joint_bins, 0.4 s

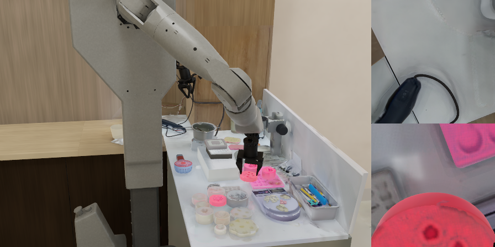R joints -50 -42 101 87 -45 -49 9, 434 -144 90, 2 9 -100, 92 -39 -1, 61. L joints 39 97 -91 -111 69 26 2, 293 515 252, 21 -10 -97, -42 -91 0, 89. Torso joints -50. Base. Camera -92 -1742 918, 15 93 -34, 99 -16 0

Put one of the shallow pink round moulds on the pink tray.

126 148 125 100 159 135 161 156 128 128 128 128 128 128 128 254 128 128 128 128
